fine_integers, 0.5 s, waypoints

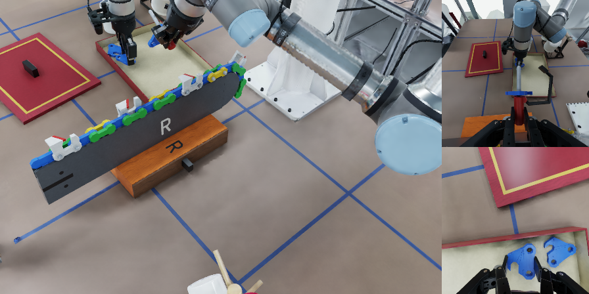R 371 -400 33, 0 0 -100, -24 -97 0, 54. L 414 -106 280, -3 -50 -87, -100 6 0, 20. Camera 936 621 904, -47 -46 -75, -75 66 7
37089,-40037,3312,-31154,3765,56,5361,41366,-10616,27987,18584,-19797,5000,2015

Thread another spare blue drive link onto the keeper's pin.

37254,-39380,8227,-30717,1900,-101,1313,41358,-10630,27994,18576,-19799,5012,28
